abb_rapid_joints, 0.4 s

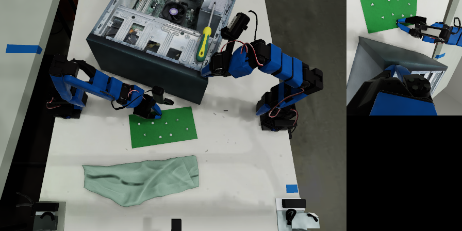R joints 12 -20 -1 71 18, 35 -66 183, 8 64 -76, -15 76 63, 0. L joints 3 12 35 5 78, -12 37 17, -3 -62 -78, -95 27 -18, 4. Camera -266 5 678, 34 -2 -94, 5 -100 4
T_ROB_R: MoveAbsJ [11.8,-19.9,-1.4,70.9,18.4], vmax, fine, tool0;
T_ROB_R: g_MoveTo 0.0;
T_ROB_L: MoveAbsJ [3.1,12.1,34.8,5.1,78.1], vmax, fine, tool0;
T_ROB_L: g_MoveTo 3.7;

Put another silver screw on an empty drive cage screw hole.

T_ROB_R: MoveAbsJ [12.3,-19.0,0.0,70.8,18.3], vmax, fine, tool0;
T_ROB_L: MoveAbsJ [0.7,-9.8,29.8,25.5,79.1], vmax, fine, tool0;
T_ROB_L: g_MoveTo 0.0;
